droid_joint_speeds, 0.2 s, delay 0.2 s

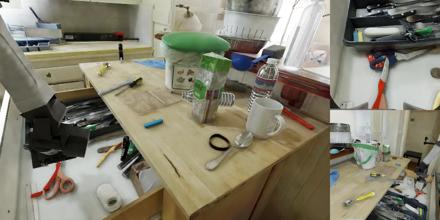R joints -37 134 65 -37 -44 -113, 293 -107 -129, 25 68 -69, 94 -35 0, 60. Camera 179 -634 319, 67 57 -48, 68 -73 6

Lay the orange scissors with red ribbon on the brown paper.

[0.00, 0.00, -0.01, 0.01, 0.00, 0.00, 0.19]
